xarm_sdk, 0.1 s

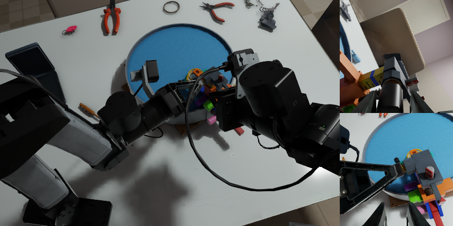R 235 -18 204, 60 55 -58, 51 -82 -26, 22. L 278 33 165, 68 -73 -1, -30 -29 91, 33. Camera -88 -1 737, 46 12 -88, 13 -99 -7
right.set_servo_cartesian([235.1, -18.5, 204.4, -156.1, -50.7, 13.1])
right.set_gripper_position(188)
left.set_servo_cartesian([278.2, 33.1, 165.0, 90.7, -24.8, 42.5])
left.set_gripper_position(281)

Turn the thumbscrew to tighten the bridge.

right.set_servo_cartesian([235.1, -18.5, 204.4, -156.2, -50.7, 13.2])
right.set_gripper_position(187)
left.set_servo_cartesian([279.0, 33.4, 164.4, 90.4, -25.2, 42.6])
left.set_gripper_position(238)
